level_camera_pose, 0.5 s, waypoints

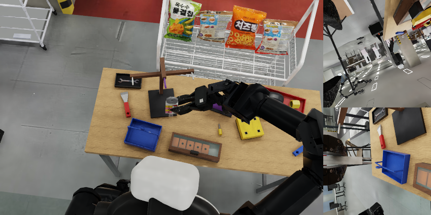R 61 1064 454, -81 58 -3, -4 -9 -99, 16. L 107 1244 132, 100 1 -6, -1 -90 -43, 94. Camera 1328, 1 92 39, 100 -2 0
R515766364419558497496491401016 L527811283600501494499410457094

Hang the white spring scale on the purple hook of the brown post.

R509766367420559492511500401000
